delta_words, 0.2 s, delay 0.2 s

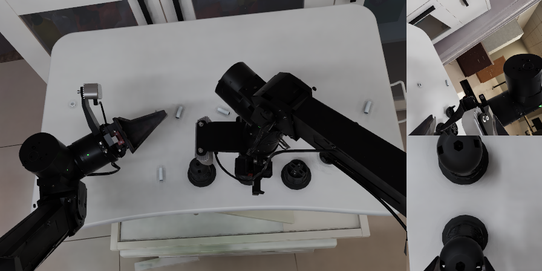R -28 782 301, -25 97 1, 6 0 100, 34. L -165 671 341, 88 -3 48, 22 -86 -45, 49. Camera 849, -12 90 41, 99 13 0

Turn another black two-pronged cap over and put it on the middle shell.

R left 2 down 4 away 3 tipaway 1 tipleft 7 close 34 L right 0 tipaway 0 open 1
